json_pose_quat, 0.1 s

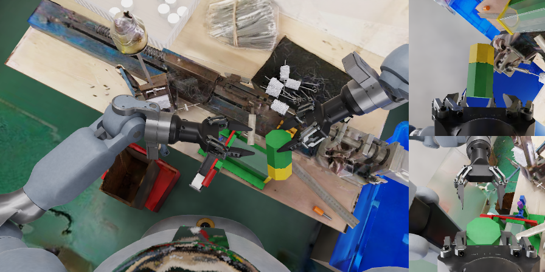R 329 -167 273, -34 68 -65, 87 -2 -49, 58. L 326 -101 265, -5 -99 -11, 85 1 -53, 80. Camera 116 -6 1044, 27 2 -96, 7 -100 0
{"right": {"position": [0.329, -0.167, 0.273], "rotation": [0.412, -0.709, -0.566, -0.087], "gripper": 0.058}, "left": {"position": [0.326, -0.101, 0.265], "rotation": [0.305, 0.376, 0.643, -0.593], "gripper": 0.080}}

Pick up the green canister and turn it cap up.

{"right": {"rotation": [0.412, -0.710, -0.565, -0.087], "gripper": 0.047}, "left": {"position": [0.323, -0.109, 0.264], "rotation": [0.303, 0.395, 0.638, -0.588]}}
